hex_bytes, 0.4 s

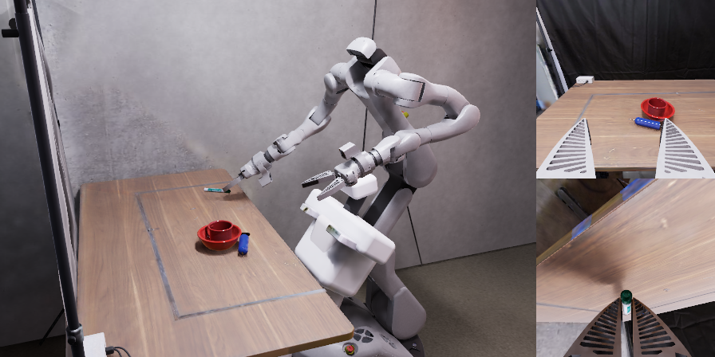R -190 804 2071, -78 62 7, -20 -14 -97, 15. L 152 622 1578, -88 36 -31, -33 1 94, 119. Camera 861, 0 34 94, 100 0 0

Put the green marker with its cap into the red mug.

70ABFE5C461F981D8EFFF800800800800800800020
